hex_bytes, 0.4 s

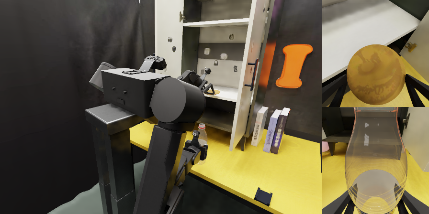R 205 496 788, 53 14 84, 85 -1 -53, 59. L 297 283 1068, 76 60 24, 30 0 -95, 94. Base. Camera 663, 0 34 94, 100 0 0

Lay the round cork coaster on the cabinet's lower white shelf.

80080080080080080085697F726A3586F7837CC328800800800
